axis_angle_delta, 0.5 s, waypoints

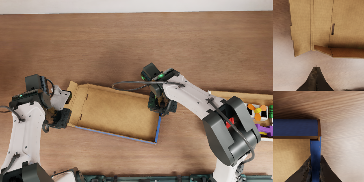R 272 -59 32, -9 -3 -100, -21 -98 5, 9. L 218 309 89, 2 -3 -100, -20 -98 3, 0. Camera 33 30 886, 35 1 -94, -1 -100 -1

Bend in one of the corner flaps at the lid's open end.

right position: 0.2 -0.1 -0.2; rotation: -0.05 0.04 -1.00 1.3; gripper: 0.0
left position: -1.0 0.3 -5.4; rotation: 0.30 0.84 -0.45 2.7
